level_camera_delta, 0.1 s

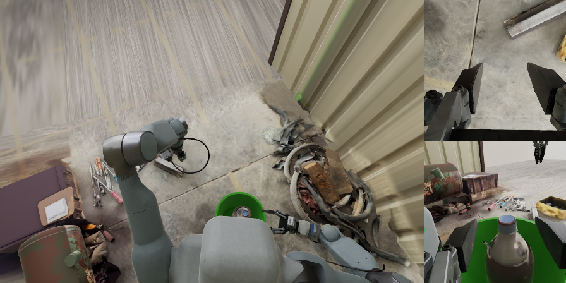R 243 1235 180, -95 11 28, 28 0 96, 62. L -152 1223 471, -2 100 -1, -62 0 78, 46. Camera 1591, 1 91 42, 100 -1 0

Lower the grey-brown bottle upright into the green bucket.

done
